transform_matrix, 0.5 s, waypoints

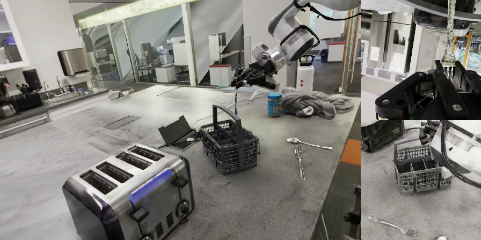R 603 -198 300, 34 91 -24, -94 32 -14, 21. Camera 229 567 504, 62 -70 -36, -78 -62 -13
matrix: 0.050 -0.937 0.345 0.603 -0.275 0.319 0.907 -0.198 -0.960 -0.140 -0.242 0.300; gripper: 0.021

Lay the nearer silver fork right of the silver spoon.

matrix: -0.489 -0.773 0.405 0.544 -0.400 0.611 0.684 -0.349 -0.775 0.172 -0.607 0.265; gripper: 0.000
